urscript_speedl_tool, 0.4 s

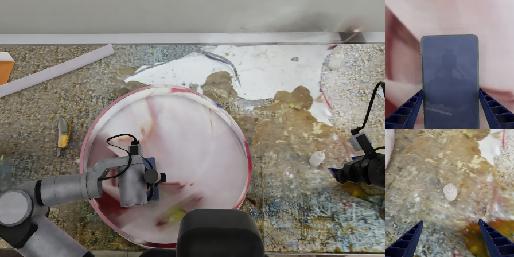R 432 902 357, -23 82 53, 91 0 41, 84. L -190 1003 343, -6 93 36, 99 0 15, 82. Camera 1050, -3 88 47, 100 3 0

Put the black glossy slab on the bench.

speedl(in_tool([0.000, 0.000, 0.000, 0.00, 0.00, 0.00]), a=5) # right
rq_move(46) # right
speedl(in_tool([0.045, -0.124, -0.059, 0.00, 0.00, 0.00]), a=5) # left
rq_move(152) # left
